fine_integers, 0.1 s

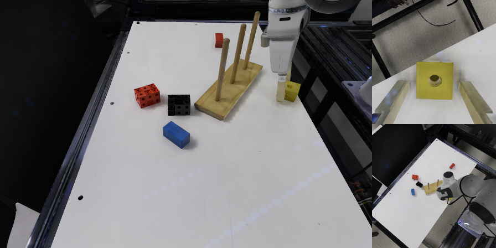R 272 -49 21, -24 12 -96, 45 89 0, 78. Camera 562 454 402, -2 -68 -73, -100 1 2
27221,-4878,2102,-6705,-27975,-943,7800

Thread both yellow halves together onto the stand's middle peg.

27036,-4753,2079,-6665,-27890,-945,7800
